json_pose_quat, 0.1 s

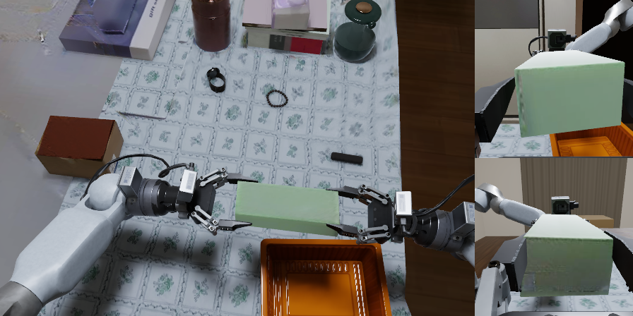R 451 -99 265, 0 99 17, 100 0 0, 66. L 449 42 248, -1 -98 20, -100 1 0, 88. Camera 92 20 1015, 50 7 -86, 14 -99 0
{"right": {"position": [0.451, -0.099, 0.265], "rotation": [0.541, -0.455, -0.455, -0.542], "gripper": 0.066}, "left": {"position": [0.449, 0.042, 0.248], "rotation": [0.551, 0.445, -0.448, 0.546], "gripper": 0.088}}

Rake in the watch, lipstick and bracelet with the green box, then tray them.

{"right": {"rotation": [0.540, -0.456, -0.455, -0.541], "gripper": 0.029}, "left": {"position": [0.449, 0.041, 0.249], "rotation": [0.551, 0.444, -0.447, 0.547], "gripper": 0.046}}
